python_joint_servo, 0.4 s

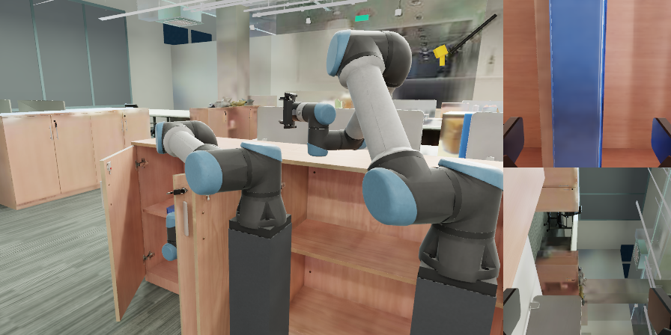R joints -141 -47 91 -224 -69 -90, 478 430 603, 49 87 0, 0 0 100, 85. L joints -120 -6 86 -80 -209 90, 378 734 27, 100 -2 0, 0 1 100, 85. Camera -803 -215 678, 83 51 -22, 53 -85 0
right.servo_j([-2.458, -0.813, 1.594, -3.918, -1.204, -1.572])
right.gripper.move(0.085)
left.servo_j([-2.103, -0.102, 1.500, -1.397, -3.648, 1.570])
left.gripper.move(0.085)

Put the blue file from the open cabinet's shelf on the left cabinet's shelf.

left.servo_j([-2.100, -0.166, 1.554, -1.389, -3.646, 1.571])
